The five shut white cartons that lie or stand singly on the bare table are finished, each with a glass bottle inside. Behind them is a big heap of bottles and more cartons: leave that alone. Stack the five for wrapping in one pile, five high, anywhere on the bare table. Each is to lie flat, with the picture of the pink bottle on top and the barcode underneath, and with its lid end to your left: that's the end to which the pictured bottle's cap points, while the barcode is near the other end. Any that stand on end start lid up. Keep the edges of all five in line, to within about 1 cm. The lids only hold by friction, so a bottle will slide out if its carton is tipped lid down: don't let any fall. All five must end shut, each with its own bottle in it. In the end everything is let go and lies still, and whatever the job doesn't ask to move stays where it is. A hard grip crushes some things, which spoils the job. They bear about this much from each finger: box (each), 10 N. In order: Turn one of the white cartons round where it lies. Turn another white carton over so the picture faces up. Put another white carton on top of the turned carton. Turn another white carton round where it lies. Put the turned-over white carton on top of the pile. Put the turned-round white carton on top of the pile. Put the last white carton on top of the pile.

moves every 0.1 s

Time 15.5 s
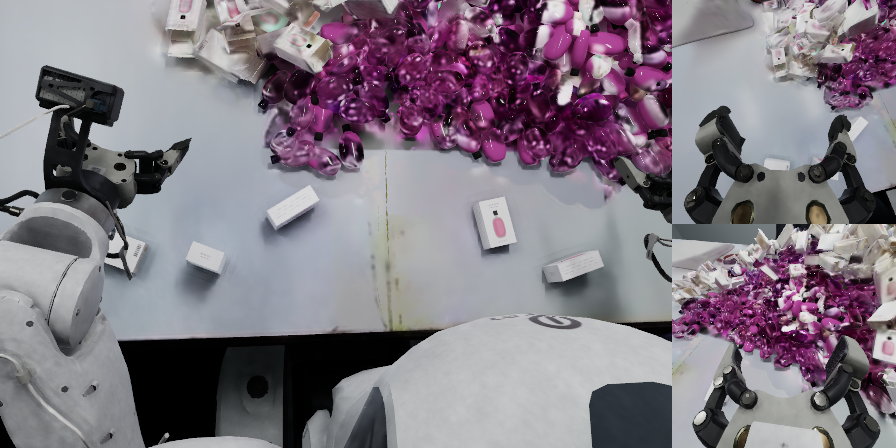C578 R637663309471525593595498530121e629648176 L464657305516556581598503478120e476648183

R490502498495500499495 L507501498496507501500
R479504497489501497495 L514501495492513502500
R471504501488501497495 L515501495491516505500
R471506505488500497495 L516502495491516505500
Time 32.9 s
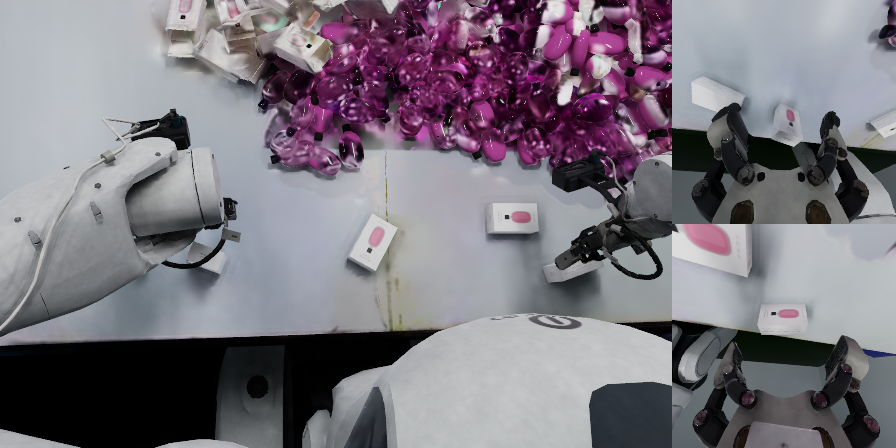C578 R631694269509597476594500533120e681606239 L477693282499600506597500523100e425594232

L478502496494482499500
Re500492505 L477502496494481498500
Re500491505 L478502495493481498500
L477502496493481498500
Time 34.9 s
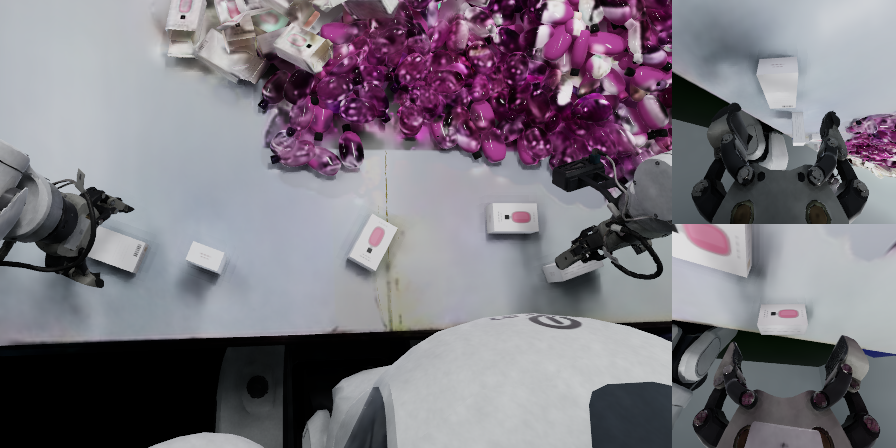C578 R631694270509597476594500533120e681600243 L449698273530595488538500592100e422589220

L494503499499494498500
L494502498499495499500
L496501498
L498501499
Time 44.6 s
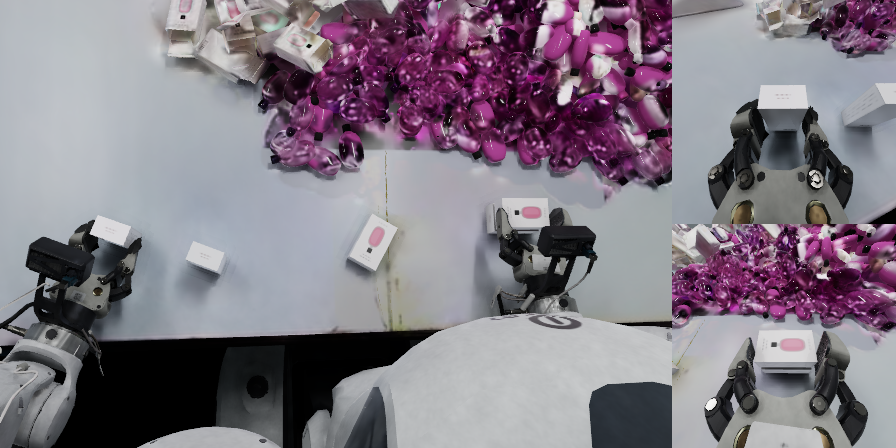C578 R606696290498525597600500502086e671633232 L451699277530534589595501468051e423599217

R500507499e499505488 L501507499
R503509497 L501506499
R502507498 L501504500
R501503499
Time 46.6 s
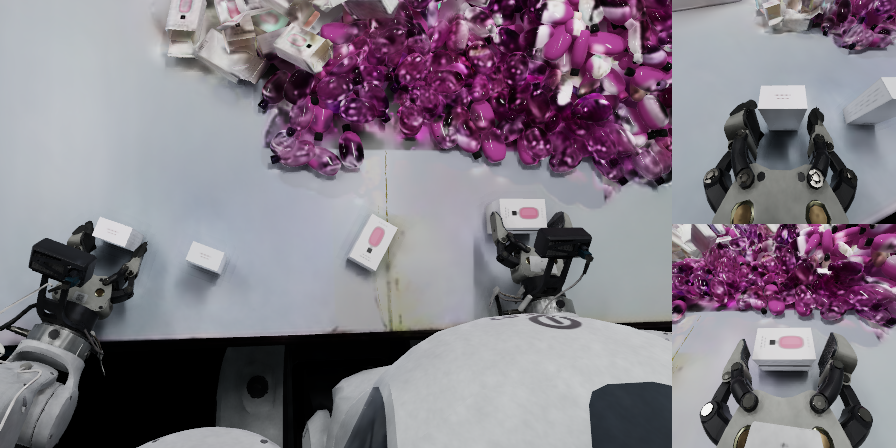C578 R606698289499526596600499502100e671633230 L451701277530536588595500468065e423599217

R499471501e504483531 L501500501490500504500
R495473501498493500500 L500496503489500505500
R488477503496484499500 L501495505489500505500
R489484501494483499500 L501495505489500505500
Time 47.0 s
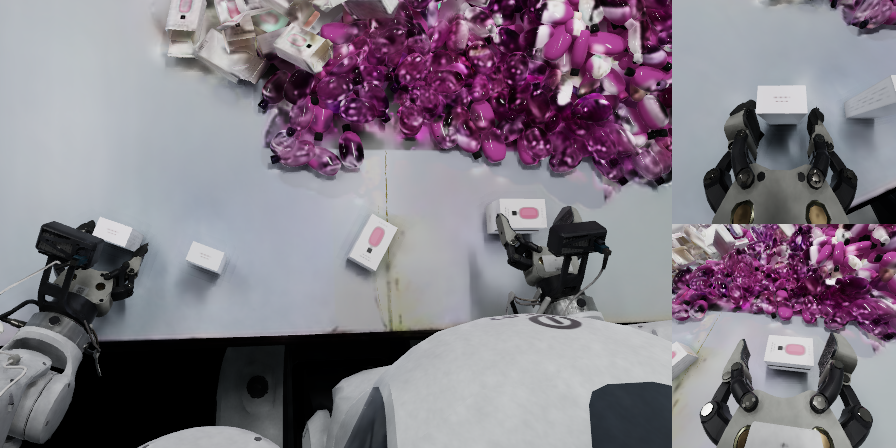C578 R604690288486532594599499515100e675622239 L451702277527554580595500468065e422591214

R487487501494482499500 L501495505489500504500
R485490501494482499500 L501495505489500504500
R486491501495483498500e511469499 L502495505489500504500
R485492501495482497500e510473494 L502494505489500504500
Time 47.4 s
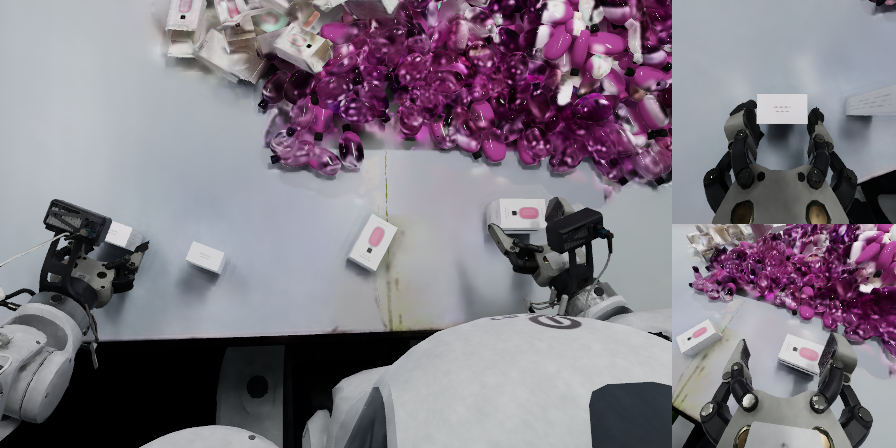C578 R597688286463542583591500541100e679609241 L451702277523569568595500468065e422584211

R486494500495483497500 L502495505489500505500
R485493501496483497500 L501495506490500505500
R484494501496483496500 L502495506490500504500
R485494501496483495500 L501496506489500504500
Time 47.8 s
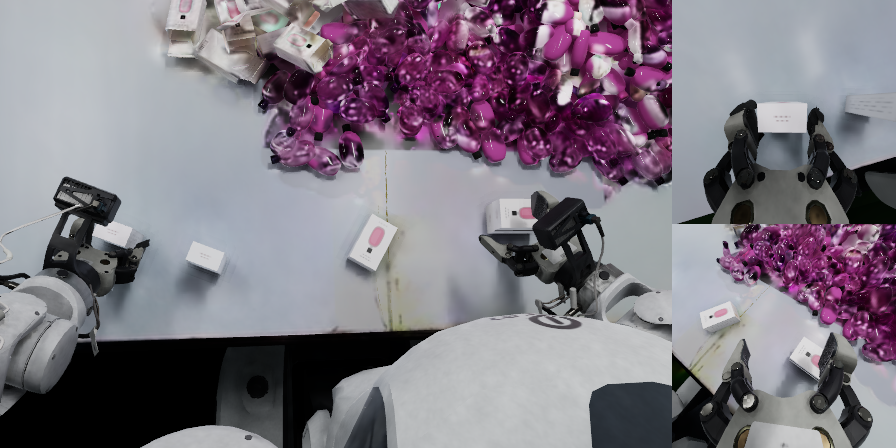C578 R591687285448550569580500560100e682601240 L451702277519580557595501468065e422581209

R484494501496482496500e504486494 L502496506489500504500
R484495502497482496500e502490497 L502496506489500504500
R485495503497483495500 L502496506489501505500
R485497502497483494500 L502496506489501505500
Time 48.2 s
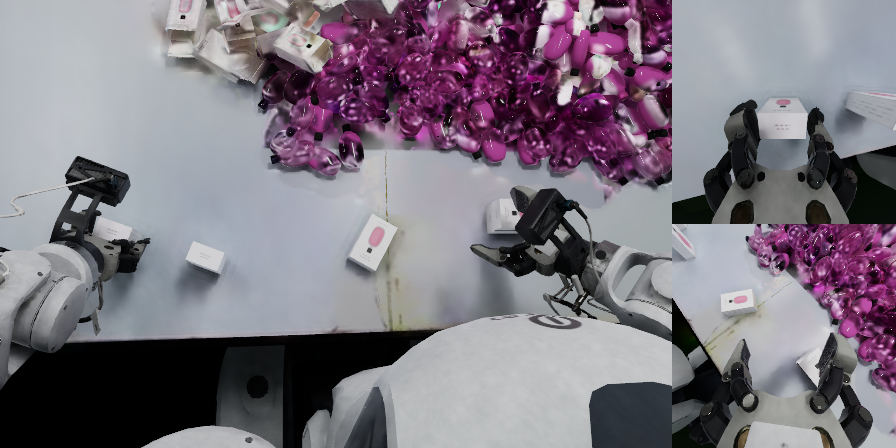C578 R584687283435560547559501581100e682596241 L451702277513592538595500468065e422581210

R483496502498482494500 L502496506489500504500
R483497501499481494500 L502497507489500504500
R483498501499482494500 L501498507489500505500
R484499501499482493500 L501498507490500505500
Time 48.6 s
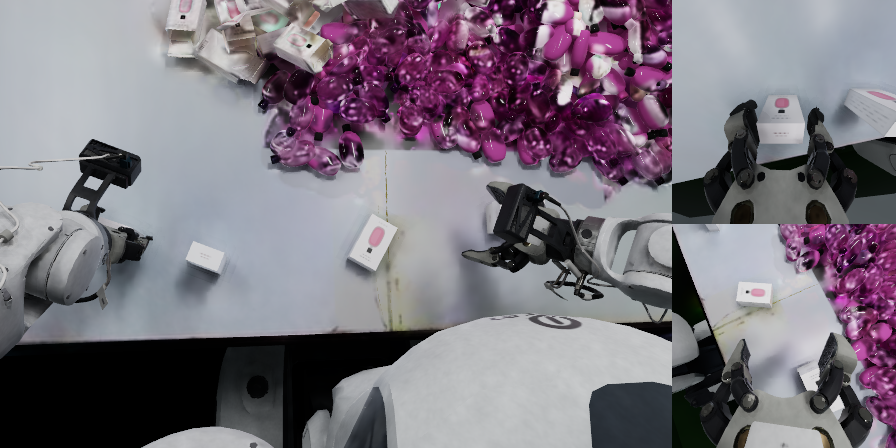C578 R578687282431567527536500593100e678592250 L452702278507598521595500468065e422585214

R483499500499481493500e486494526 L501498507490500504500
R483500501499482493500e484495526 L500499506489500504500
R483501500499482493500 L500499506489500505500
R483501498500481493500 L500499506489500505500
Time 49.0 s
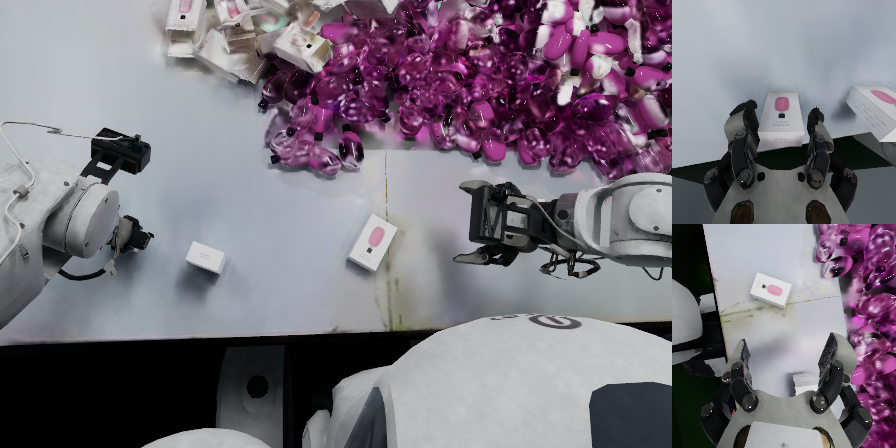C578 R571687280434575507510500599100e671589261 L452702278501600503594500467065e422591221

R483501500501482493500 L501499506489499505500
R483501500501482493500 L500499506489499505500
R483502499501481493500 L501500506489500504500
R483502500502481493500e473498524 L500500505488500504500e509521520
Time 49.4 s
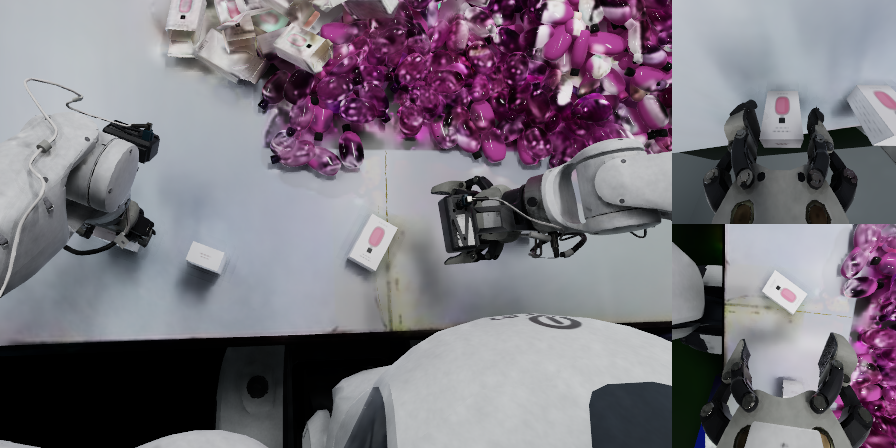C578 R565689279442581491484500599100e660586272 L452702279494599485595500467065e425598229

R483503500503482493500e472499522 L500500505488500505500e510521520
R483504499503482494500 L501501504488499505500
R483504497503481494500 L501501503488500504500
R484505498503481493500 L500500504494500502500
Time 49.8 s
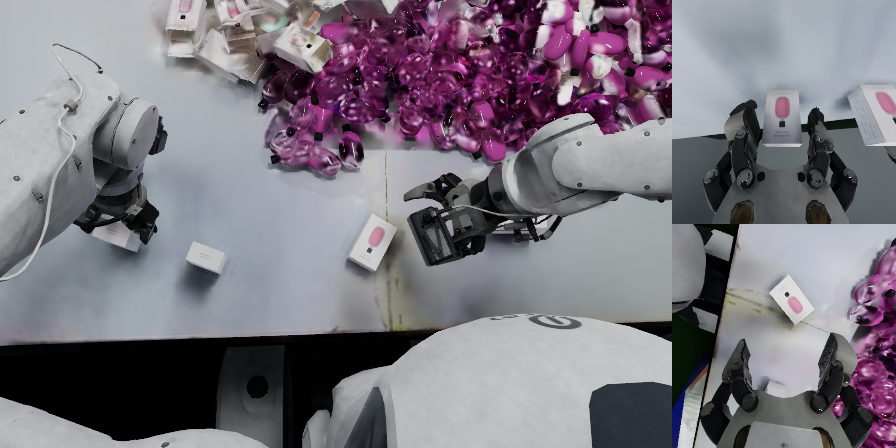C578 R559690278454587480459499591100e648585280 L452703279489594468595500467065e429604238

R483505498503482493500 L500500503
R484506499504482494500
R484507498505481494500e469505512 Le500491506
R485508498505481494500e469507510 Le500490507
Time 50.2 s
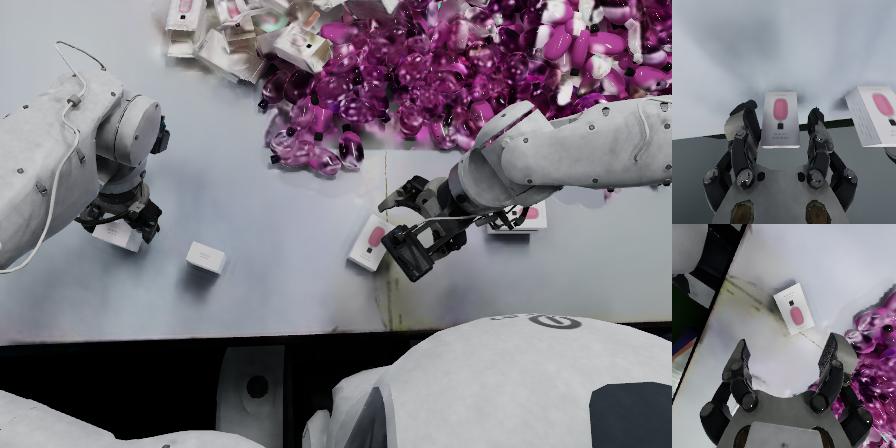C578 R553693277469592475436500577100e634585285 L453703280489594468595499467065e429604239

R483508497505482495500 L497498502
R489505499503489498500
R491504499503490498500
R493506500504489497500
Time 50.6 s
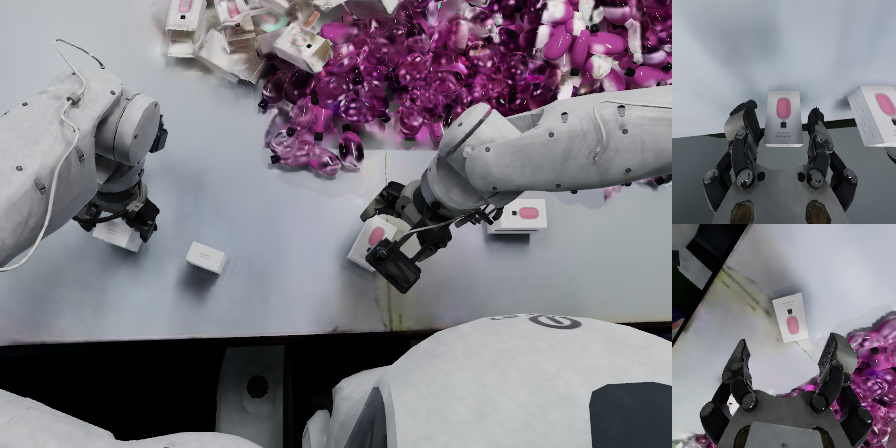C578 R549695277478594475423499564100e625587287 L452703280489594468595500468065e429603240

R491506498503489497500
R494504499502494499500 Le500491506
R495503499502495499500 Le500490506
R496504499502494499500 L498499501
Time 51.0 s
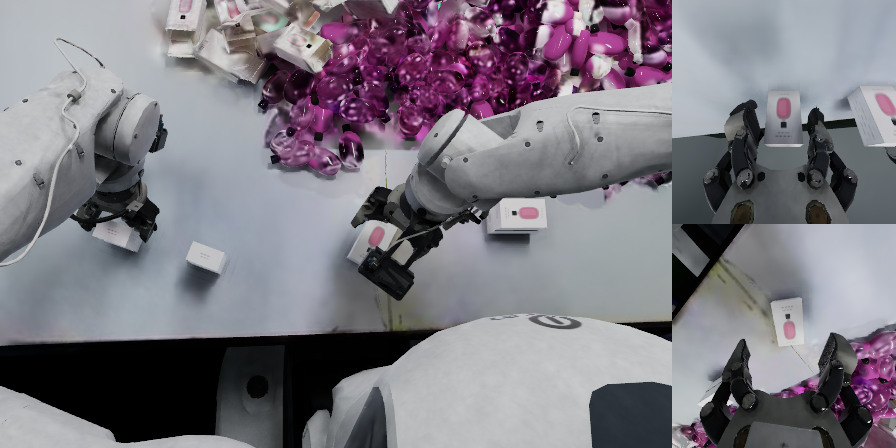C578 R547697277483596476417499556100e619587288 L452703280489594468595500468065e429601241

R495504499502492499500
R496504499502493499500e483495501
R495505499502493498500e482494500
R497504501503494498500
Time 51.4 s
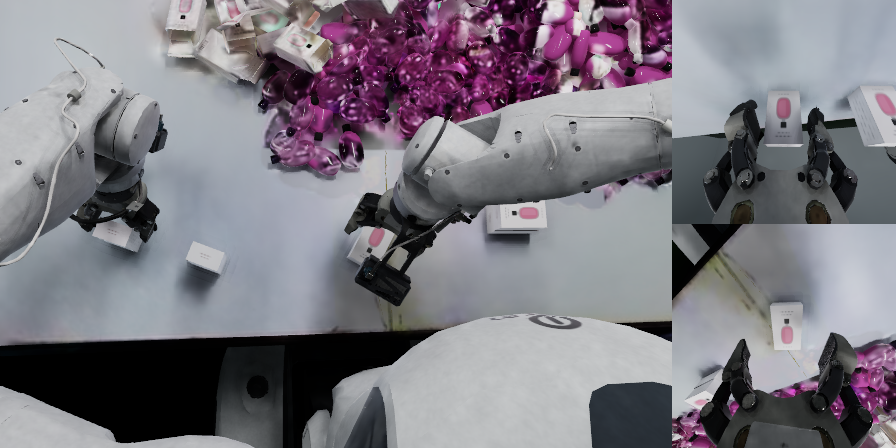C578 R546699276487596477412500548100e614587288 L452703280489594468595500468065e429600241

R498501501502497500500 Le501493505
Le501494504
hold
hold
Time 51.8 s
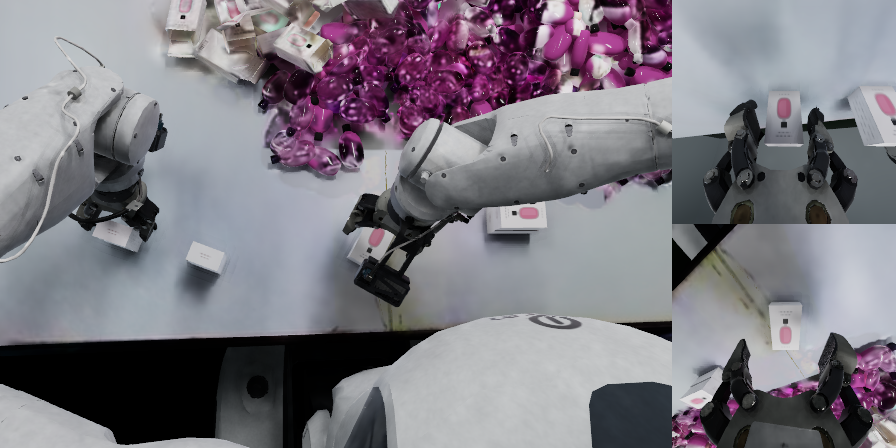C578 R545699276487597478412499547100e613587288 L452703280489594468595500468065e429599242

hold
hold
hold
hold
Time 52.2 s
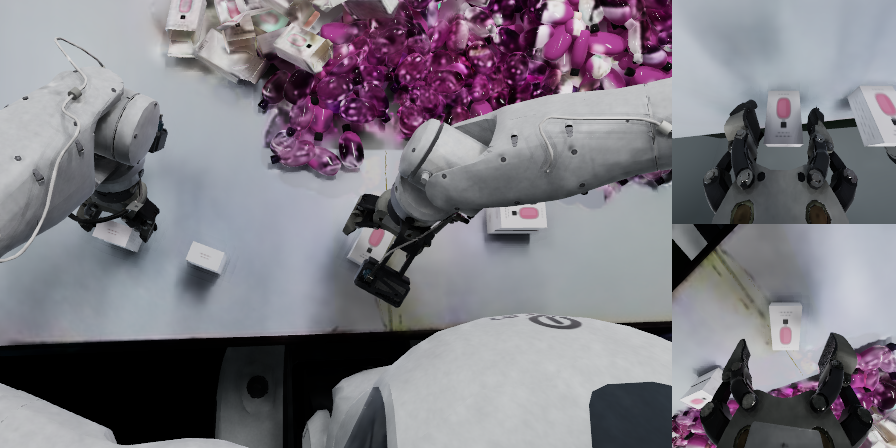C578 R545699276487597478412499547100e613587288 L452703280489594468595500468065e429599242

hold
R499508499500501499495
R498515497499501499495
R498514496499500500495
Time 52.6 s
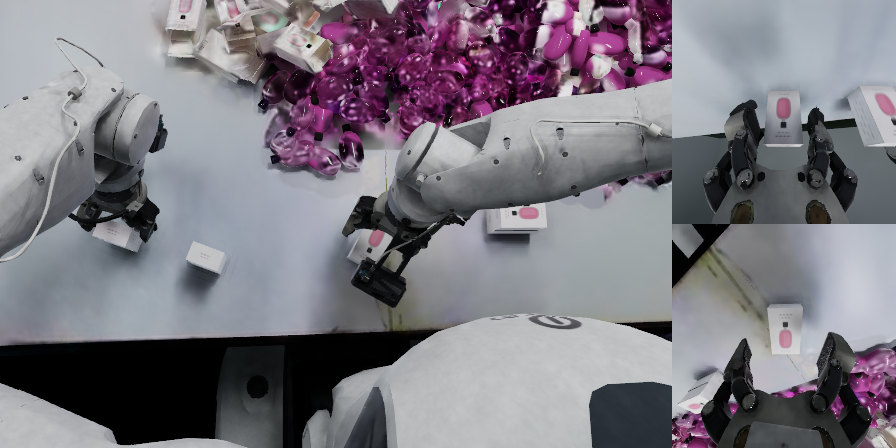C578 R545702276487597478412499547096e612589288 L452703280489594468595500468065e429599242

R499511498500500500495
R499510499500500500495
R499510499500500500495e491502500
R499509499500500500495e491500500
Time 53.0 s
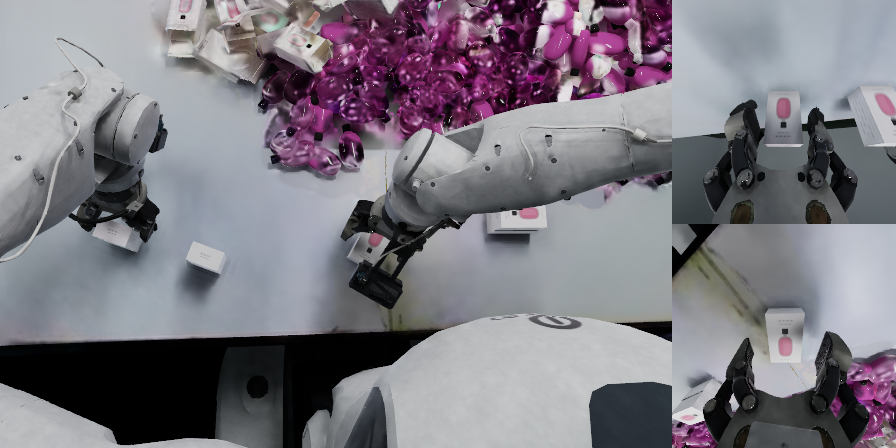C578 R545706275487597478412499547090e611591288 L452703280489594468595500468065e429599242

R500508500500499499495
R500507501500500500495
R500508499500500500495
R500506499500500500495
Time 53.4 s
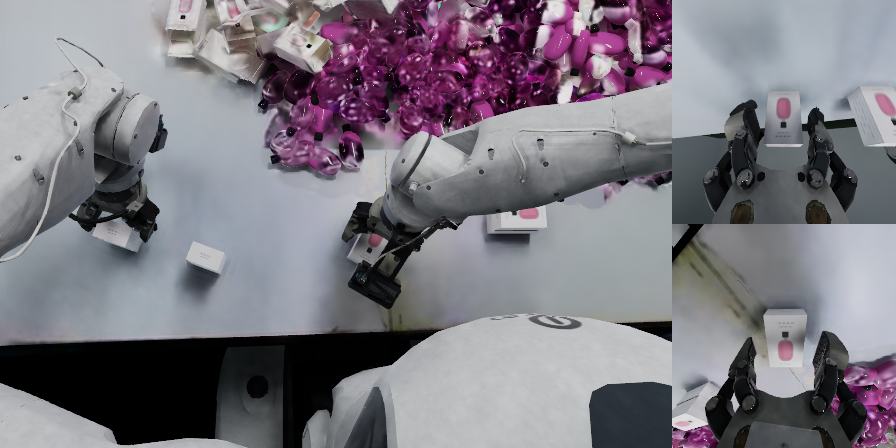C578 R545709276487597478412499547083e609592288 L452703280489594468595500468065e429599242

R499503499500500500495
R498501499500500500495
R499501499500500500495
R499501500500500500495
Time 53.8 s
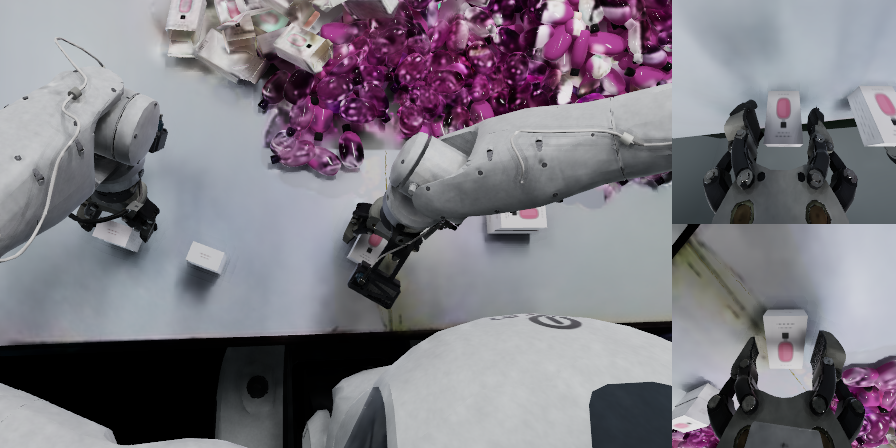C578 R545709276487597478412499547077e609592288 L452703280489594468595500468065e429599242

R499500500499500500495
R499500500500500500495
R500500499500500500495
R500500498500500500495
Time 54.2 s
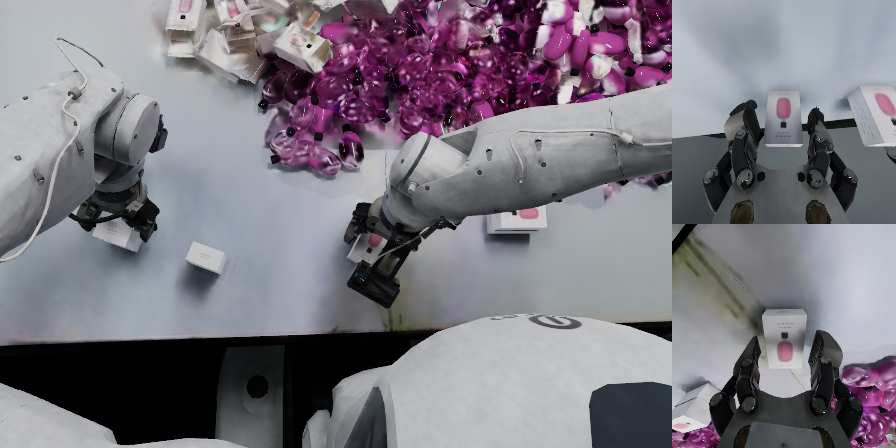C578 R545709276487597478412499547070e609592288 L452703280489594468595500468065e429599242

R500500499499500500495
R500500499500500500495
R500500501500500500495
R500500500500500500495
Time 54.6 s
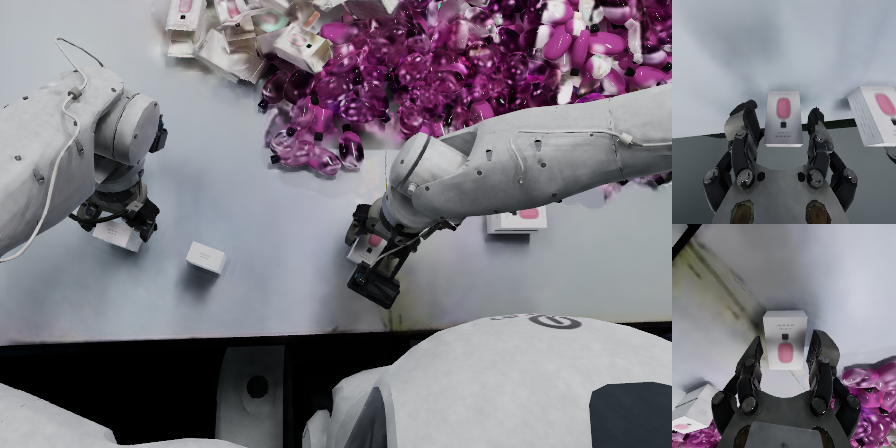C578 R545709275487597478412499547064e609593288 L452703280489594468595500468065e429599242

R500500500500500500495
R500500501500500500495
R500500500500500500495
R500500500500500500495
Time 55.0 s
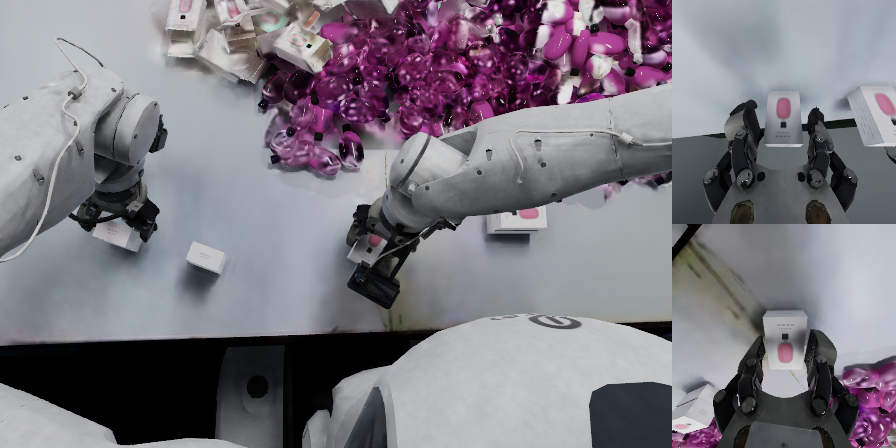C578 R545709275487597478412499548057e609593288 L452703280489594468595500468065e429599242

R500500500500500500495
R500500500500500500495
R500500500500500500495
R500500500500500500495
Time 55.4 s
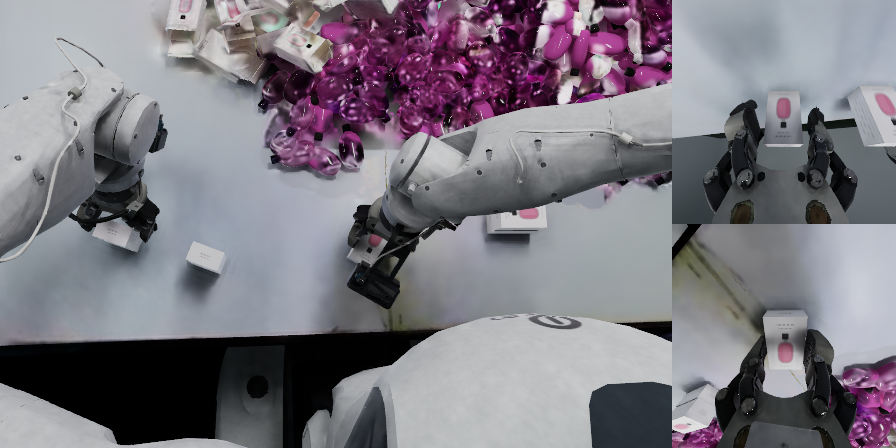C578 R545709276487597478412499548051e609592288 L452703280489594468595500468065e429599242

hold
hold
R501486500500503500500
R503473501500507500500
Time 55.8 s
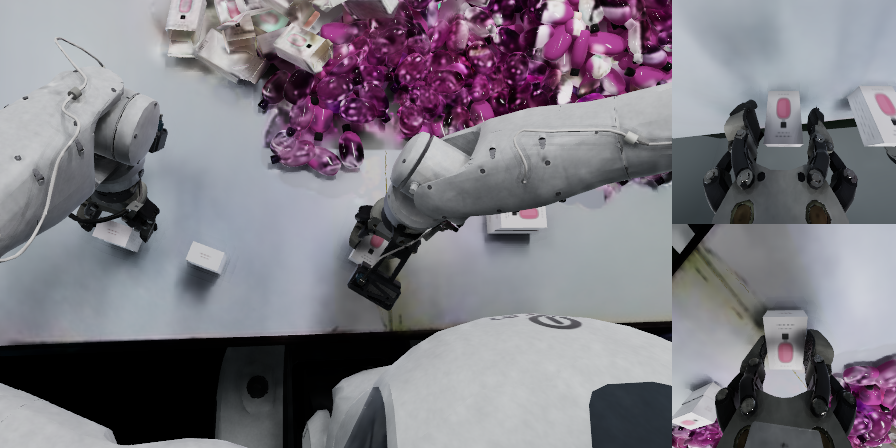C578 R545706275487597477413500550051e611590288 L452703280489594468595500468065e429599242

R516464505500514500500
R530463508501518500500
R537472508501517500500
R536481507500515500500e547486491
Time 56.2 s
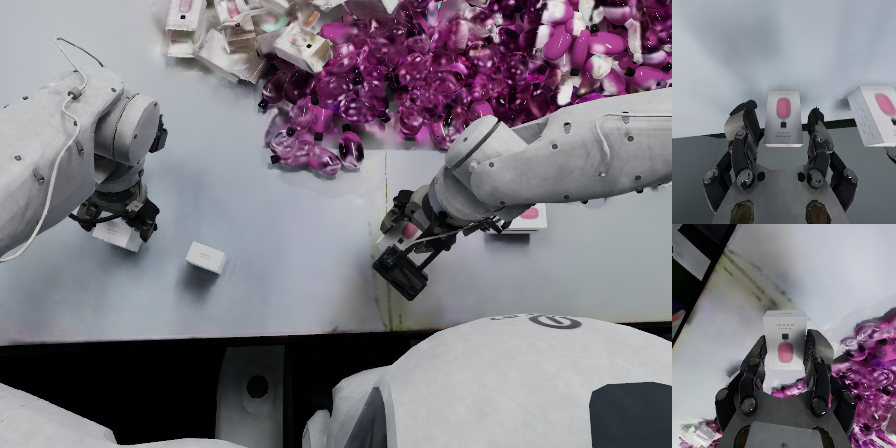C578 R557694278482597482427500568051e625580286 L452703280489594468595500468065e429599242

R533487505500513500500e542493489
R532489505500513501500
R535490505500514500500
R535492506500514500500
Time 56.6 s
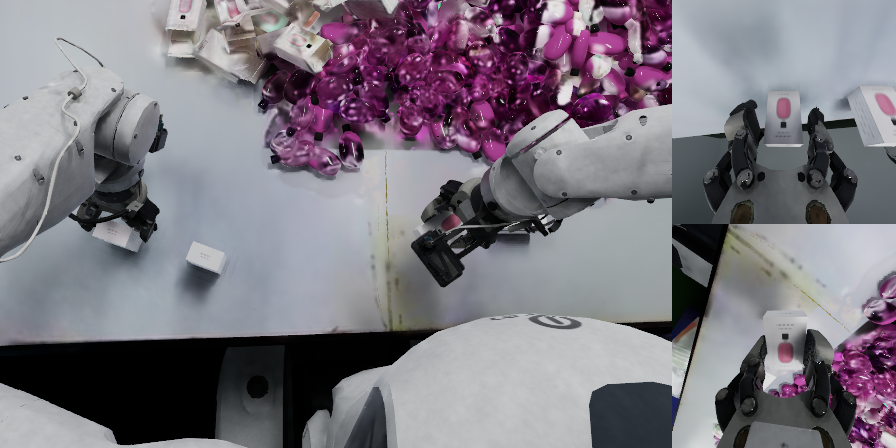C578 R570690280479597485441500581051e641577281 L452703280489594468595500468065e429599242

R534493506500513500500
R536495506500514500500
R534495506500514500500e539503476
R534497505500514500500e539506473
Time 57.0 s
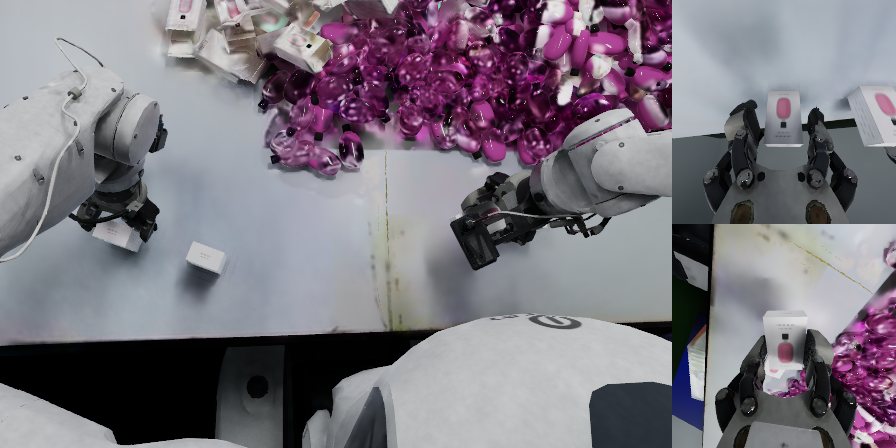C578 R584688282477597489457500590051e656576273 L452703280489594468595500468065e429599242

R534498505500514501500
R534498505500513500500
R532499506500513500500
R528500505500512500500
